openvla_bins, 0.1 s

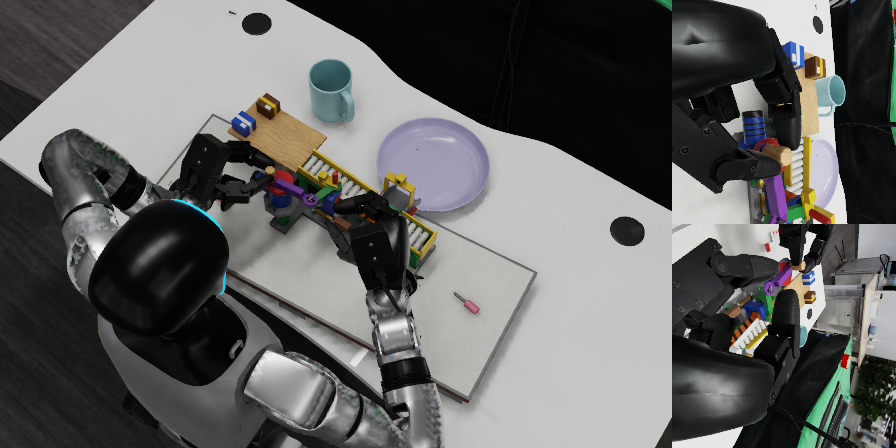R -2 -10 1308, -87 -37 32, 46 -85 27, 15, tips -9 73 130, -6 97 127, -48 45 62. L -101 -76 1426, 95 11 28, 6 84 -54, 14, tips 6 -79 129, 8 -95 128, -40 -46 63. Camera 1383, 0 -50 -86

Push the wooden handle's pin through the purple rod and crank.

128 128 128 128 128 128 50 128 128 128 128 128 128 128 128 128 129 127 129 128 128 128 0 128 128 128 128 128 128 128 128 128
